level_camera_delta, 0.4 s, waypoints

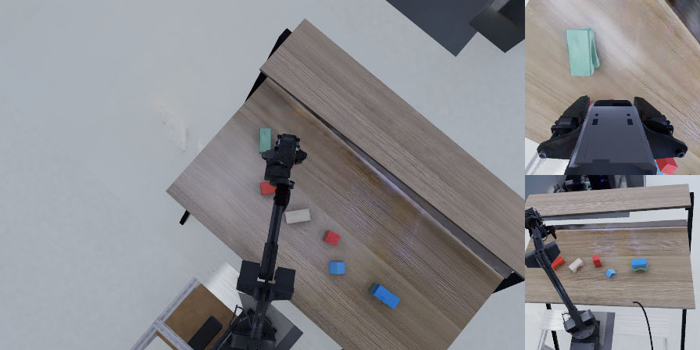R 47 1072 156, 2 100 1, 100 -2 -1, 55. Camera 1184, 0 99 11, 100 0 0

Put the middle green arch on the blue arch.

R470526547499502501501
